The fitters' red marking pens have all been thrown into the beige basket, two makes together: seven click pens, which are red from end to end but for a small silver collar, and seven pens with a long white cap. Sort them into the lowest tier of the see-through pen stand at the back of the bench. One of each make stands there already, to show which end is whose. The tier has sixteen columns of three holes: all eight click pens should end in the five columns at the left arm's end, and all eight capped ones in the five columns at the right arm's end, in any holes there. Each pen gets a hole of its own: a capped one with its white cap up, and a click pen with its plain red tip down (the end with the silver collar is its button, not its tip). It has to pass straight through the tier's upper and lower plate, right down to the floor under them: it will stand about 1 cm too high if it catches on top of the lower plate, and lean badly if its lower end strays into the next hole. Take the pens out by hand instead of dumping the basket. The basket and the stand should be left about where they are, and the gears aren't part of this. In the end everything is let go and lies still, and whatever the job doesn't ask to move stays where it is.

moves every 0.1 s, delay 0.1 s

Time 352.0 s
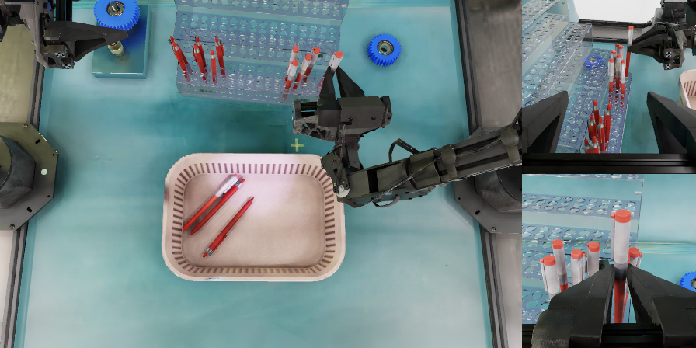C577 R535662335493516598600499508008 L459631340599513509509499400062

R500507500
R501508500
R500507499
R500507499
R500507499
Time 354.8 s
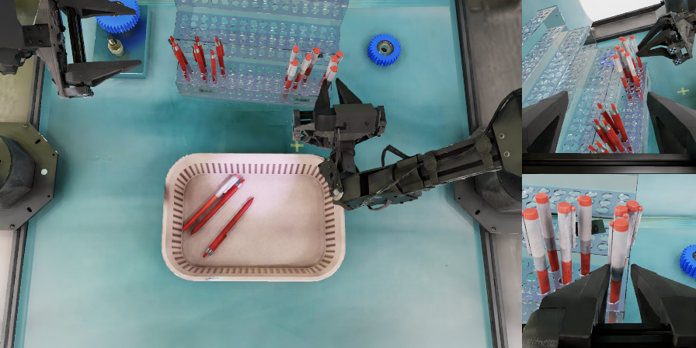C577 R537672333495524597600499506016 L463635331598515515509537407062

R499479482479487501500 L512523468525505513500
R502479492478482502540 L512523468524507515500
R503480497478478504540 L512523468524508516500
R504478501481476506536 L512523467525510519500
R504477501483475507517 L513522465525512521500
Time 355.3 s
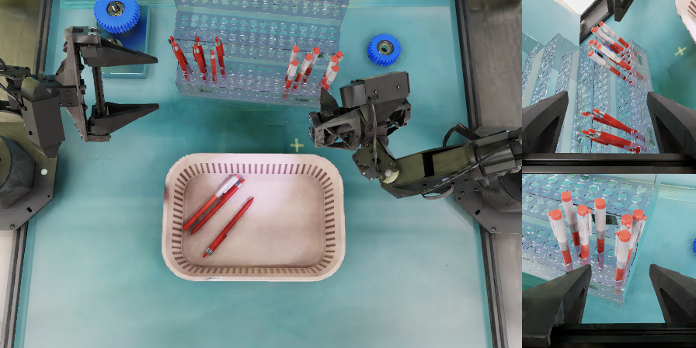C577 R538663328472551581595505529052 L469643316595528514489572432062

R505475500488472509506 L516521464527515524500
R504473500491471511500 L518520461530518526500
R505472501497471512500 L519522458532523531500
R504471501502471513500 L519523455530525536500
R504471500508472513500 L519524453526526539500
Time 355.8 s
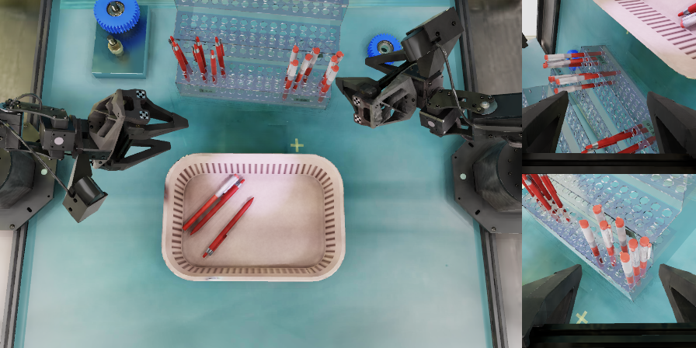C577 R541652329437555555574522564063 L475653300580559511443580482062

R504470500511474514500 L518523451524529541500
R504471499516476513500 L518522453519531540500
R505470500519478513500 L517521455514532539500
R504470501521481513500 L516519458507533536500
R504470501521483514500 L515518459503533535500
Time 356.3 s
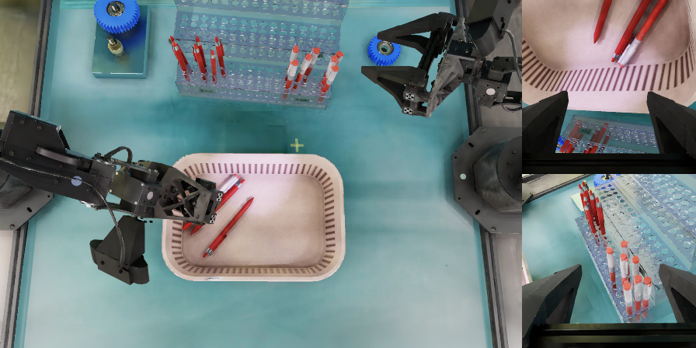C577 R545639330412531536542514590063 L483665280535593507413530540062

R502477500516487511500 L509526465499524525500
R501484500511491508500 L503534471498515516500
R498491499505495505500 L500528481499508506500
R497496499501497503500 L499520488500504502500
R497499500 L499508494
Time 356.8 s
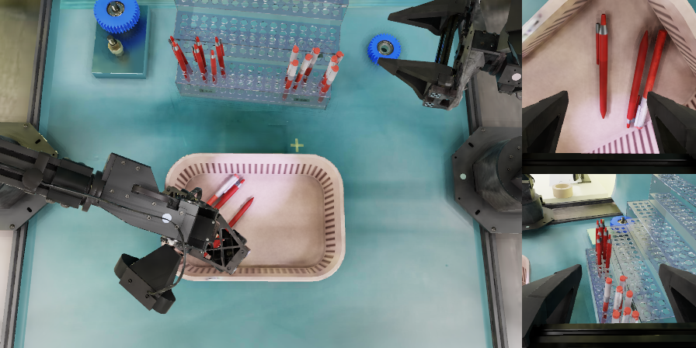C577 R547631331405513528528498596063 L485678268507600501423505564062

R497499501 L498503498
R497499500 L497500500
R497500500 L497500501
R497499501 L497500501
R498499500 L497500501
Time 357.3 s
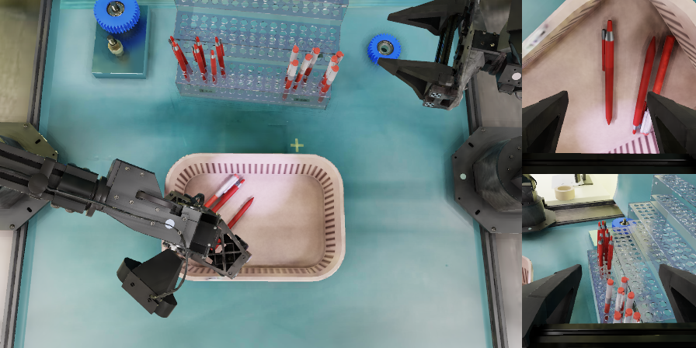C577 R547631331404512527527499596063 L486679266507600501424505564062

R498499500 L497499500
R499497500 L499498501
R499498501 L499498500
R499498500 L500497501
R499498501 L500498500
L500497500
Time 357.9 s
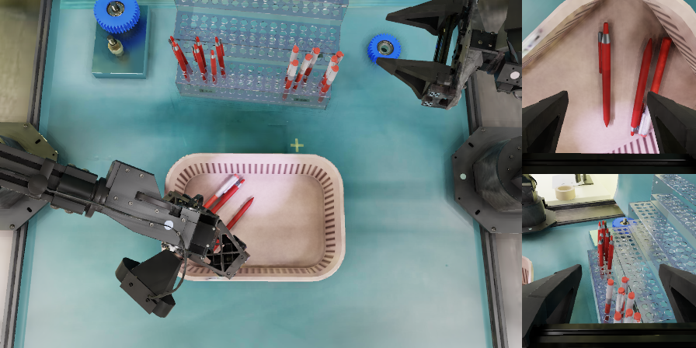C577 R546631331404512527527500596063 L485680266506600501424504565062

L501498499
hold
hold
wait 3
L501508502500499500462
L502516504500499502462
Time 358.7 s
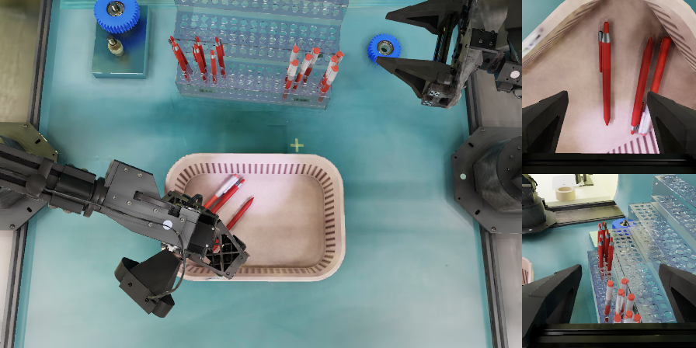C577 R546631331404512527527500596063 L485679266507600501424505565056

L504528507501499502475
L505538508501499503494
L505540510501499503500
L504538510
L502533508
